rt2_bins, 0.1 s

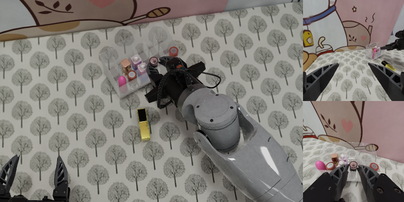R 567 -83 74, 81 35 -47, 40 -92 0, 26. L 363 194 135, 96 -17 -24, -18 -98 -2, 79. Camera 150 -5 952, 35 -5 -93, -15 -99 0

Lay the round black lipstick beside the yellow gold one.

0 129 128 128 128 128 128 174 128 128 128 128 128 128 0
